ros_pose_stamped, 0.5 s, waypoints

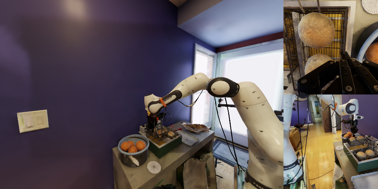R 642 75 197, -3 -13 -99, 16 98 -13, 3. Camera 135 714 637, 70 -70 -12, -71 -71 -1
pose: {position: {x: 0.6420, y: 0.0753, z: 0.1969}, orientation: {x: -0.080, y: -0.995, z: 0.066, w: 0.007}}
gripper: {position: 0.0034}

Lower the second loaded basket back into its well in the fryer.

pose: {position: {x: 0.6398, y: 0.0759, z: 0.1518}, orientation: {x: -0.080, y: -0.994, z: 0.069, w: 0.004}}
gripper: {position: 0.0001}
